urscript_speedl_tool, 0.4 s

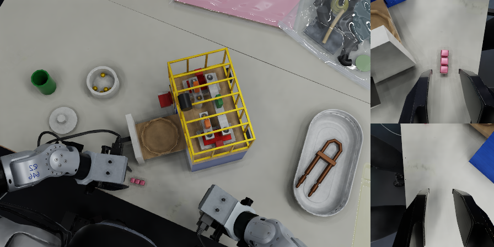R 43 878 65, -57 74 34, 52 0 86, 24. L -121 907 126, 66 74 -10, -15 1 -99, 28. Camera 940, 0 97 26, 100 0 0

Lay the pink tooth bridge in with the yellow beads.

speedl(in_tool([0.000, 0.000, 0.000, 0.00, 0.00, 0.00]), a=5) # right
rq_move(175) # right
speedl(in_tool([-0.004, -0.002, 0.028, -0.11, 0.00, 0.12]), a=5) # left
rq_move(170) # left
